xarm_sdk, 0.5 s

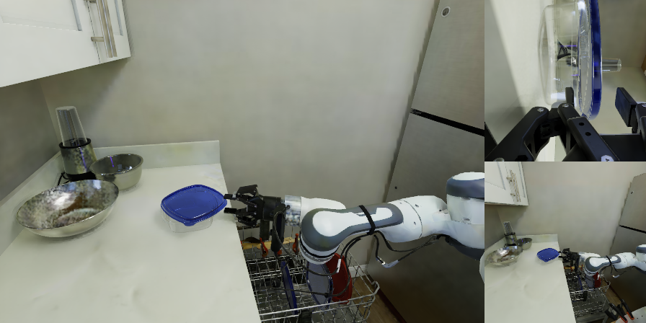R 574 380 63, 47 88 -1, 0 1 100, 47. Camera -89 530 517, 87 -26 -42, -28 -96 0
arm.set_servo_cartesian([574.1, 380.1, 63.4, 90.4, 0.0, 152.2])
arm.set_gripper_position(460)

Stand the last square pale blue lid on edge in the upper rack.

arm.set_servo_cartesian([583.5, 386.0, 66.4, 89.8, -0.5, 152.0])
arm.set_gripper_position(1)
